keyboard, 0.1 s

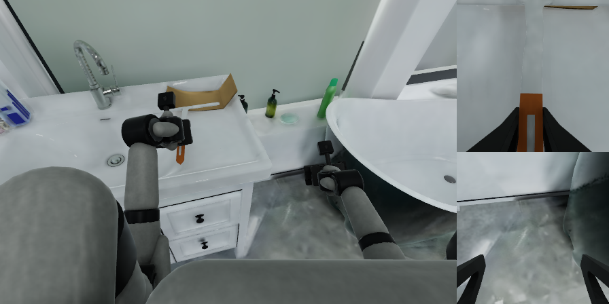R 331 637 515, 11 69 72, 98 -17 2, 89. L -143 455 509, 7 69 72, 99 -15 4, 21. Base. Camera 490, 0 72 69, 100 0 0

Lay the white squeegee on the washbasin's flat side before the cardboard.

L> d24 r1 w8 x21
